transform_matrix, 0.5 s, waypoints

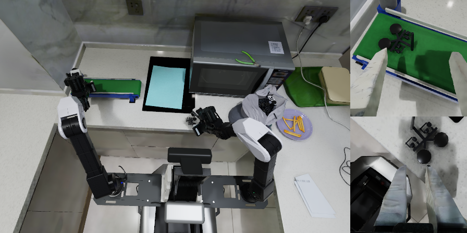R 319 -66 70, 47 38 -80, 63 -78 0, 23. L 497 532 143, 81 29 -50, 34 -94 0, 65. Camera -105 49 970, 46 0 -89, 3 -100 2
right matrix: 0.624 0.626 0.469 0.319 0.499 -0.780 0.377 -0.066 0.601 -0.001 -0.799 0.070; gripper: 0.023
left matrix: 0.472 0.342 0.813 0.497 0.176 -0.940 0.293 0.532 0.864 0.004 -0.504 0.143; gripper: 0.065

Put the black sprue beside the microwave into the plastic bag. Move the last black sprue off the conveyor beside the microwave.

right matrix: 0.594 0.634 0.496 0.323 0.482 -0.773 0.411 -0.055 0.644 -0.005 -0.765 0.083; gripper: 0.024
left matrix: 0.474 0.344 0.811 0.498 0.177 -0.939 0.295 0.539 0.863 0.004 -0.506 0.143
